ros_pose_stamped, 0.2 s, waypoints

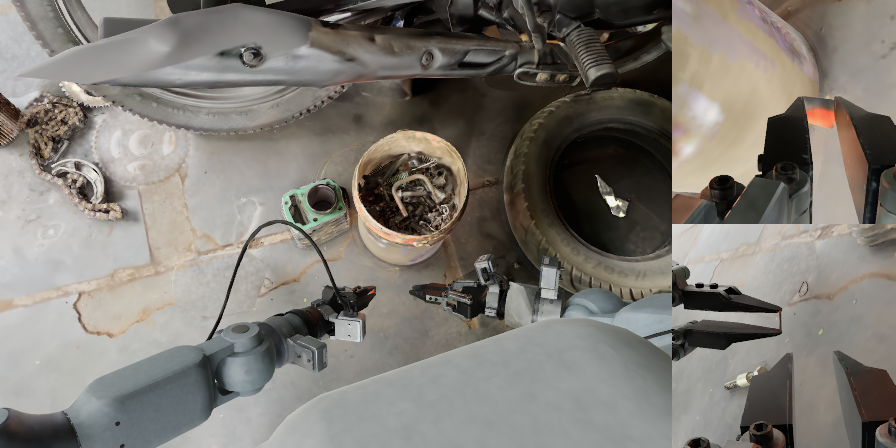R 233 -156 152, 48 79 -38, 40 -58 -71, 17. L 258 -79 139, 21 -78 -59, -80 21 -56, 13. Camera 111 35 1190, 26 -8 -96, -31 -95 0
right_pose: {position: {x: 0.2333, y: -0.1559, z: 0.1524}, orientation: {x: -0.829, y: -0.063, z: -0.323, w: 0.452}}
right_gripper: {position: 0.0172}
left_pose: {position: {x: 0.2578, y: -0.0790, z: 0.1388}, orientation: {x: 0.453, y: -0.768, z: 0.435, w: 0.120}}
left_gripper: {position: 0.0128}

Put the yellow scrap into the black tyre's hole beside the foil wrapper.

right_pose: {position: {x: 0.2347, y: -0.1482, z: 0.1498}, orientation: {x: -0.826, y: -0.062, z: -0.324, w: 0.457}}
right_gripper: {position: 0.0163}
left_pose: {position: {x: 0.2559, y: -0.0855, z: 0.1405}, orientation: {x: 0.452, y: -0.768, z: 0.438, w: 0.120}}
left_gripper: {position: 0.0058}
